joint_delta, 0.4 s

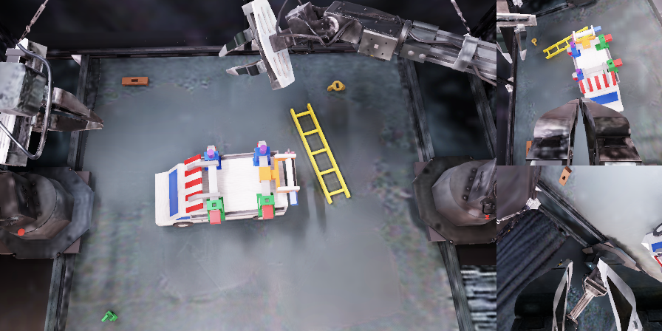R joints -30 8 1 21 35 102, 227 47 246, 17 72 -67, -74 -36 -57, 24. L joints 20 -48 24 -12 70 33, 47 233 362, 5 -71 -70, -96 15 -22, 0. Camera -188 29 822, 34 -2 -94, -3 -100 1

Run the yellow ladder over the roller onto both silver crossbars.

R502472572454565589499
